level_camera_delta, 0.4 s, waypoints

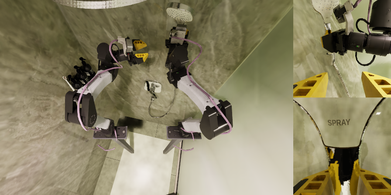R 149 417 574, 26 -31 91, 96 -5 -29, 27. L -17 464 496, 98 -16 11, 15 26 -95, 46. Camera 856, -2 89 46, 100 2 0

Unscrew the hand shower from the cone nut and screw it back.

R500536518490509495473 L500501501500500500501
